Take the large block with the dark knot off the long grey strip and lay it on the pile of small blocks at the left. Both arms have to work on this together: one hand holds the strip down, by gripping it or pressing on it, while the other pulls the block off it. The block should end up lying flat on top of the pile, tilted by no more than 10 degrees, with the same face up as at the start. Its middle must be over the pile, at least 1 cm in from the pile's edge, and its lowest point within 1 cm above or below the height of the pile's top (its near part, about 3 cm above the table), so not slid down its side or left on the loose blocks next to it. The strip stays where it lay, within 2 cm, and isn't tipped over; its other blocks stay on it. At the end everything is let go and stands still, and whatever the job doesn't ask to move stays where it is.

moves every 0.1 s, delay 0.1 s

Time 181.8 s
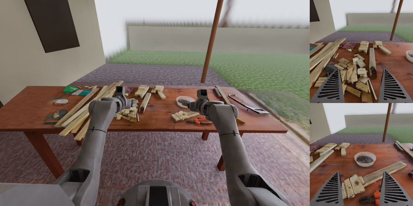C530 R566612440501544590600502498119e551591284 L454608443504543590600500495119e438591287 E500530

B522495500
B522495500
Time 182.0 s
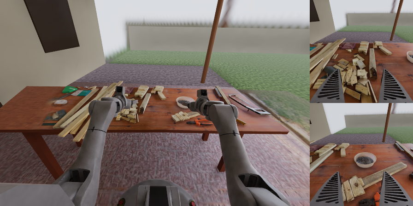C530 R566612440501544590600502498119e551591284 L454608443504543590600500495119e438591287 E500530

B522495500
B522496500
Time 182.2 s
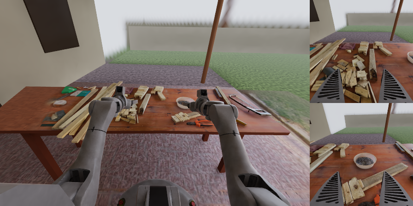C530 R566612440501544590600502498119e551591284 L454608443504543590600500495119e438591287 E500530

B522496500
B522496500
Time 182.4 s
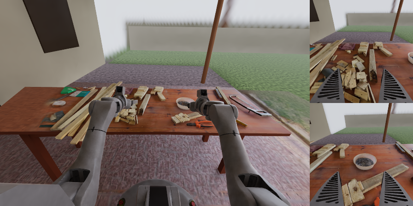C530 R566612440501544590600502498119e551591284 L454608443504543590600500495119e438591287 E500530

B522496500
B522495500
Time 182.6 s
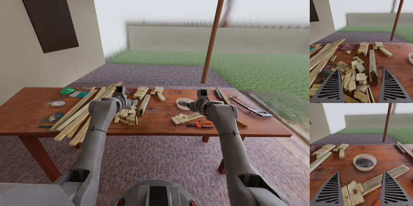C530 R566612440501544590600502498119e551591284 L454608443504543590600500495119e438591287 E500530

B522495500
B522495500
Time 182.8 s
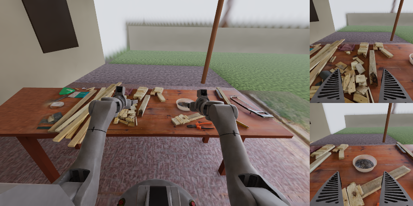C530 R566612440501544590600502498119e551591284 L454608443504543590600500495119e438591287 E500530

B521495500
B521496500
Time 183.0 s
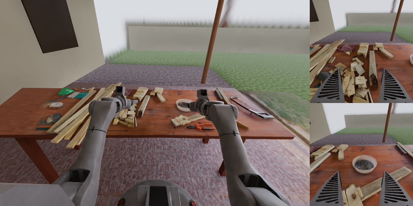C530 R566612440501544590600502498119e551591284 L454608443504543590600500495119e438591287 E500530

B521496500
B522496500
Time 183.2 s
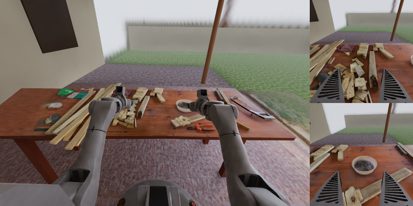C530 R566612440501544590600502498119e551591284 L454608443504543590600500495119e438591287 E500530

B522496500
B522495500
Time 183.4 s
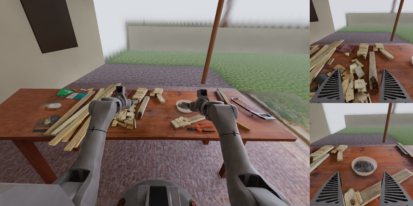C530 R566612440501544590600502498119e551591284 L454608443504543590600500495119e438591287 E500530

B522495500
B522495500
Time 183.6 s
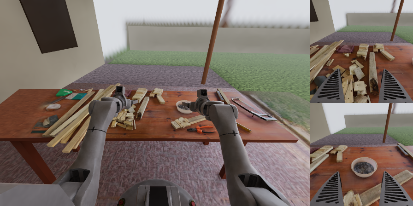C530 R566612440501544590600502498119e551591284 L454608443504543590600500495119e438591287 E500530

B522496500
B522496500
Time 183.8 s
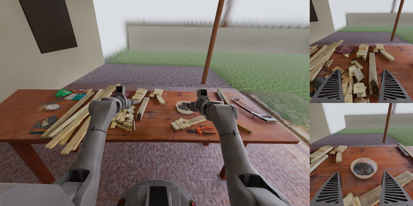C530 R566612440501544590600502498119e551591284 L454608443504543590600500495119e438591287 E500530

B522496500
B522496500
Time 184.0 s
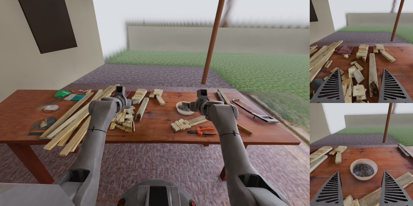C530 R566612440501544590600502498119e551591284 L454608443504543590600500495119e438591287 E500530

B522495500
B522495500
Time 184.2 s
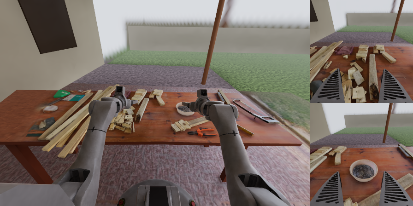C530 R566612440501544590600502498119e551591284 L454608443504543590600500495119e438591287 E500530

B522495500
B522495500
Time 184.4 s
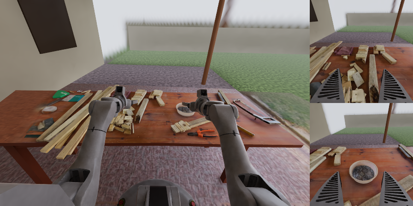C530 R566612440501544590600502498119e551591284 L454608443504543590600500495119e438591287 E500530

B522496500
B522496500
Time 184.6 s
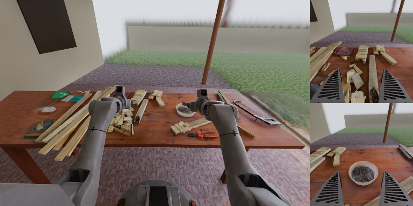C530 R566612440501544590600502498119e551591284 L454608443504543590600500495119e438591287 E500530

B522496500
B522496500
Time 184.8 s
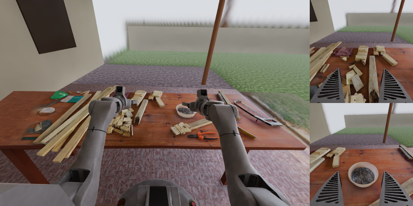C530 R566612440501544590600502498119e551591284 L454608443504543590600500495119e438591287 E500530

B522495500
B522495500
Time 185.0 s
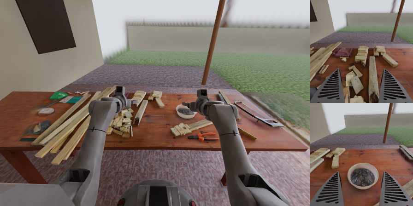C530 R566612440501544590600502498119e551591284 L454608443504543590600500495119e438591287 E500530

B522495500
B522496500
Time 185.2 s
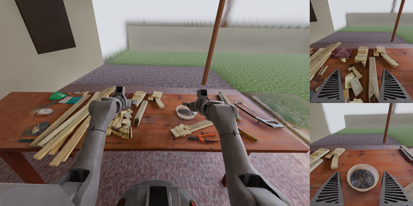C530 R566612440501544590600502498119e551591284 L454608443504543590600500495119e438591287 E500530

B522496500
B522496500
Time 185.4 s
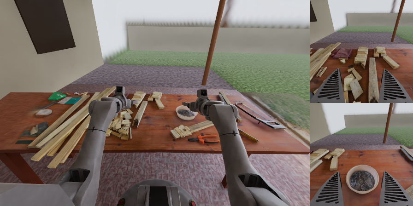C530 R566612440501544590600502498119e551591284 L454608443504543590600500495119e438591287 E500530

B522496500
B522495500
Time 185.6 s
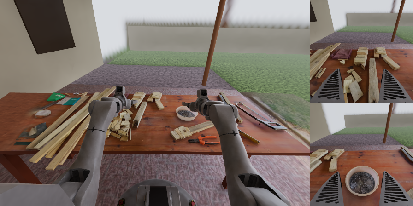C530 R566612440501544590600502498119e551591284 L454608443504543590600500495119e438591287 E500530

B517496500
B512497500
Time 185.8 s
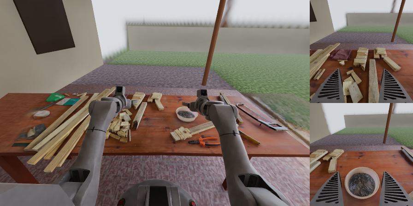C530 R566612440501544590600502498119e551591284 L454608443504543590600500495119e438591287 E500530

B507498500
hold
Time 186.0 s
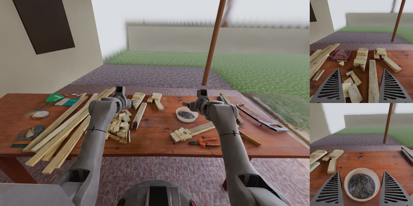C530 R566612440501544590600502498119e551591284 L454608443504543590600500495119e438591287 E500530

hold
hold
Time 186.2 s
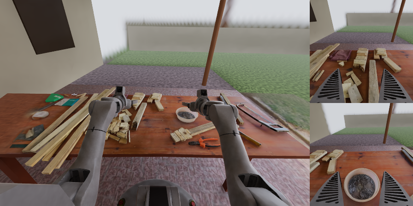C530 R566612440501544590600502498119e552591284 L454608443504543590600500495119e438591287 E500530

hold
R502503497498497499485 L514503495499505501500
R503506494496495499485 L528507490497509502500
R505506494496494498494 L533509487496511502500
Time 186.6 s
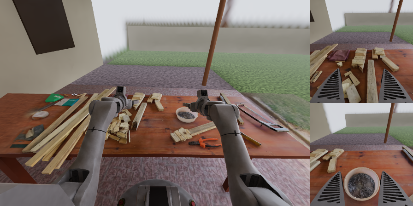C530 R567613439499546589600501500106e553591284 L458609442508543590600501491119e437591287 E500530

R505506494496494498485 L533509487496511502500
R505507493495494498485 L532509486496511502500
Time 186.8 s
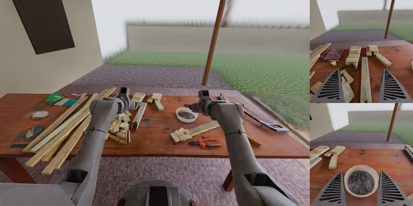C530 R568614438496549587600500504099e557591285 L465611439514546588599502483119e435590287 E500530

R503507494495494498494 L532509487496511502500
R503506494496494498486 L532507488497511503500
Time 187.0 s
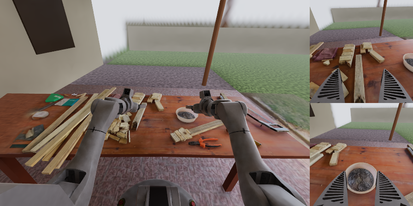C530 R569616436493552585600499508086e561591285 L472613436520549585597503475119e434590287 E500530

R503507493496493499485 L533507488497511503500
R504508493495494498493 L532507487497511502500
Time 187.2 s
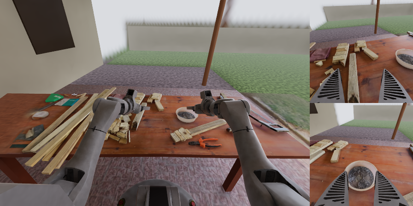C530 R569617435490554583599499513075e564590286 L479615434526551582594504468119e432589289 E500530

R506508493495494498486 L532507488496511502500
R504507494495493498485 L532509488496511502500
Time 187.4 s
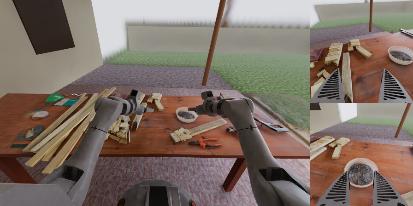C530 R570619434487557581598498517067e568590287 L486616431532553579591505460119e431587290 E500530

R505507494495494498493 L531508488496510502500
R505507493495494498485 L531509488496511503500
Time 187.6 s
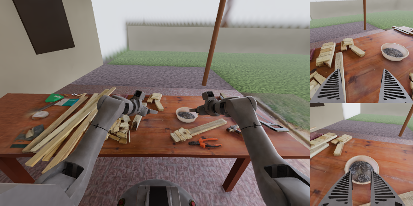C530 R571621433484560578598498522055e572589288 L493618428537556574588505453119e430586292 E500530

R505507493495494498485 L532508488496512503500
R506507494496494498493 L526507490497510502500
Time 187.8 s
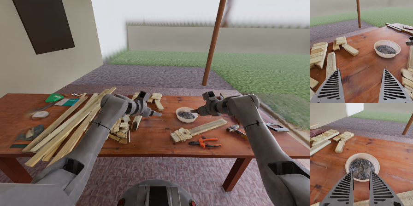C530 R571622431481563575596497526043e576587289 L500620426542559569584505445119e429584295 E500530

R505506494495494498486 L527507490496511502500
R505507494495493498485 L531509488496513503500
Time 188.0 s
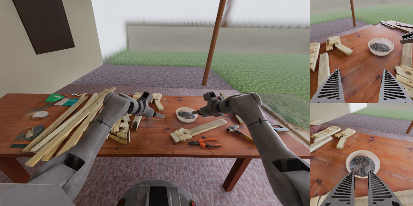C530 R572624430479566572595497531035e579586290 L506622423546561564579505439119e429581298 E500530

R505503496496494499493 L523504493498510502500
R505504496496494498486 L523504493497511502500
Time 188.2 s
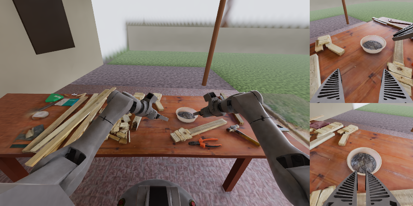C530 R573626428476569569594498535023e583584291 L512624420550564559573505432119e428578301 E500530

R504505496495492498486 L530507490496514503500
R504502498497495498495 L519502496498509502500
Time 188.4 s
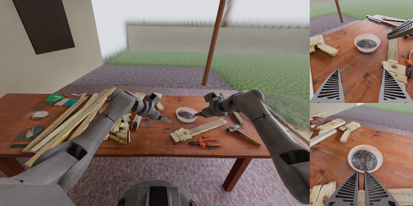C530 R573628427473572565592498540010e585581292 L518626418554566552567504426119e429575304 E500530

R507501498498496498494 L519501497499505501500
R503508494497494499493 L528508490498506501500
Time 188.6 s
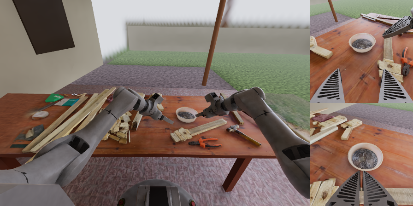C530 R574629426472573562590498543003e588579294 L521626417555568548563504422119e430572307 E500530

R507509494496494499500 L535509487498507500500
R506511494496494498500 L535509489498508501500
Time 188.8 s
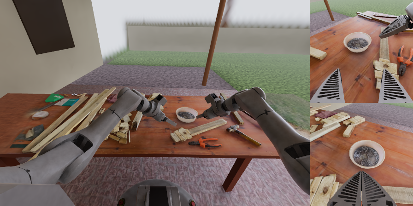C530 R575631424470575558588499547000e590578294 L527629414557569545559503420119e432571309 E500530

R507511494496494498500 L535511488497509501500
R507510495497494498500 L531508491498508501500
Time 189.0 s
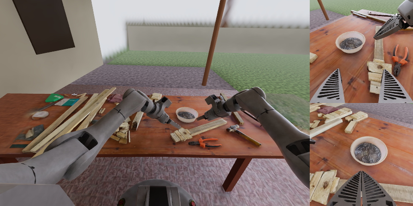C530 R575634422468578554586500551000e591576295 L534631411559571540554502416119e435569311 E500530

R506505498499497499500 L520504495499505501500
R504504499499497499500 L517504495499505501500
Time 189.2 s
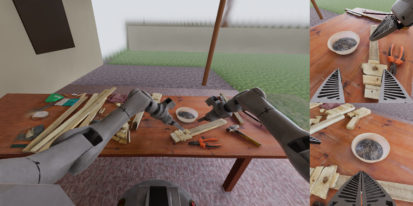C530 R577636421467579552584500554000e593575296 L539633410560572536550501414119e438567313 E500530

R502506497498496499500 L517506495499506501500
R503505499498497499500 L516505496499505501500
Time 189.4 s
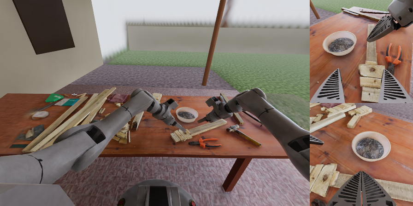C530 R577638421466580550583500555000e593574296 L542635408561572533547500412119e440565315 E500530

R503503500 L512503497499504501500
R502502500499498499500 L511503497499504501500
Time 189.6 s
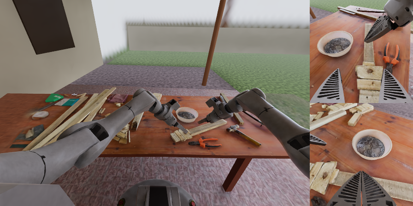C530 R578639420466581548582501557000e593573297 L545636407561573530544500410119e442564316 E500530

R501502499 L509502498
R501500500 L508501498500502500500
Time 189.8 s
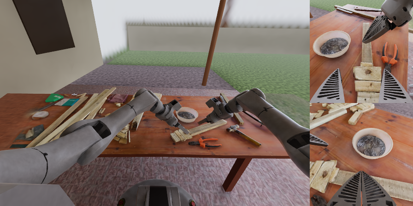C530 R578640420466581547582501558000e593573297 L547637407561574528542499409119e444562317 E500530

R501502499500498499500 L507502498
R501503499 L506503498500503501500
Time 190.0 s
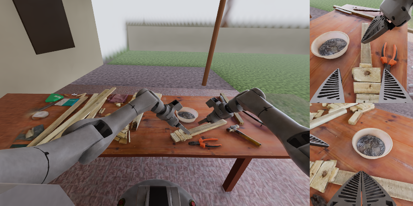C530 R578640420466581547581501558000e593573298 L548637406562574527541499409119e445561318 E500530

R501502499499498499500 L507503497500503501500
R500501500 L505500499
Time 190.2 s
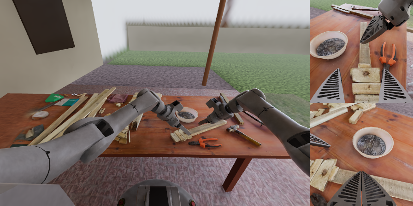C530 R578641419465582546581501559000e593572298 L549638406562574526540499408119e446561318 E500530

L503500499
hold
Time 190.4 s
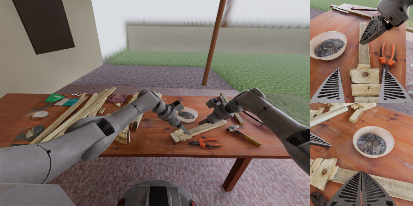C530 R578641419465582545580501559000e593572298 L550638406562574526539499408119e447560318 E500530

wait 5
R500506497 L502508498
R500513495 L504515496
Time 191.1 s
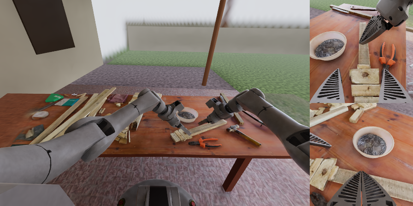C530 R578641419465582545580501560000e593572298 L551638405562574526539499408119e447560318 E500530

R500516494 L504519495
R500515494500499501500 L503519496
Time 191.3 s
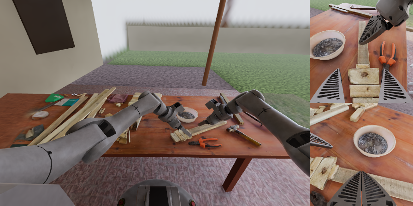C530 R578643419465582545580500560000e593573298 L551641405562574526539500408119e448561318 E500530

R501512496 L502515497
R501509496 L501512498
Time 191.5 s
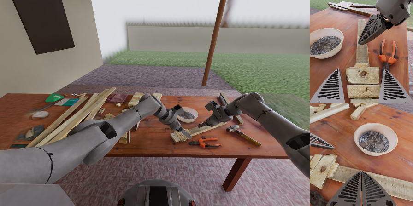C530 R578646418465582545579500561000e593574297 L552644404562574526539499408119e449562317 E500530

R500506497 L501508499
R499505498 L500506500
